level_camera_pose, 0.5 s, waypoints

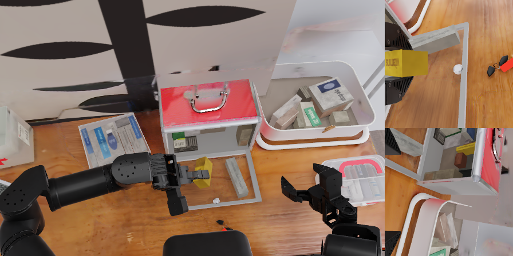R 319 1027 384, -31 58 76, 93 0 38, 108. L 18 1088 385, 53 80 30, -83 56 -3, 38. Camera 1231, -1 89 46, 100 1 0
R580757346469558576593500538108 L504772346553580530417556497038

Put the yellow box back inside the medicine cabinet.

L507771351566570526455565439031
